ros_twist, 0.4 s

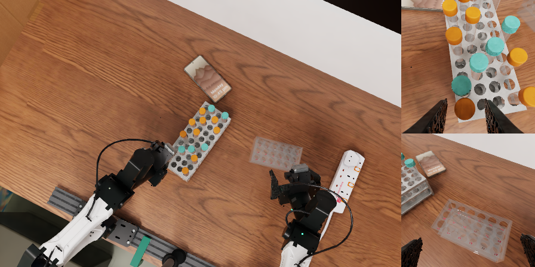R 383 -182 185, 68 52 -52, 60 -80 -1, 89. L 266 159 154, 65 -25 -72, -33 -94 3, 33. Camera 159 -11 1470, 16 8 -98, 44 -90 0

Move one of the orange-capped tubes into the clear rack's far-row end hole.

right_twist: {linear: {x: 0.000, y: 0.000, z: 0.000}, angular: {x: 0.00, y: 0.00, z: 0.00}}
right_gripper: {position: 0.089}
left_twist: {linear: {x: 0.001, y: -0.001, z: -0.042}, angular: {x: 0.05, y: 0.15, z: -0.01}}
left_gripper: {position: 0.032}
